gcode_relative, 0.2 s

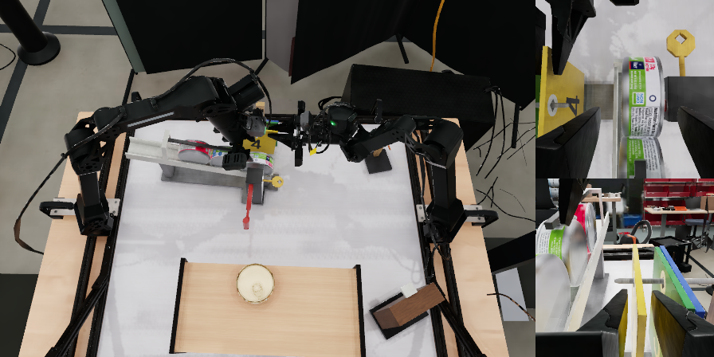R 237 -5 145, 6 99 -9, 100 -6 0, 15. L 157 51 198, -3 -39 -92, -100 7 0, 50. Camera -303 12 1066, 40 -1 -92, 2 -100 1

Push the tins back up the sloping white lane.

T1 G91 G1 X-1.4 Y-10.5 Z0.5 A-0.1 B0.1 C0.0 S15.2
T2 G91 G1 X-0.5 Y0.0 Z-0.6 A0.0 B0.0 C0.0 S50.3
